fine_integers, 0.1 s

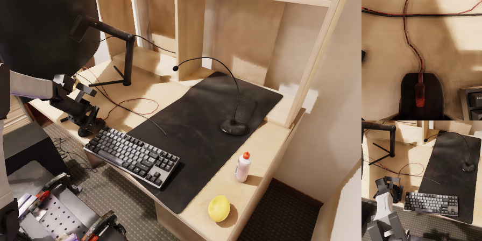R 399 241 21, 55 -1 -84, 0 -100 1, 64. Camera 78 -477 628, 62 45 -65, 58 -81 -1
39873,24099,2093,30004,39,8968,6420

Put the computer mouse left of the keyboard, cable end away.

40502,24320,1845,29852,-82,9410,4871
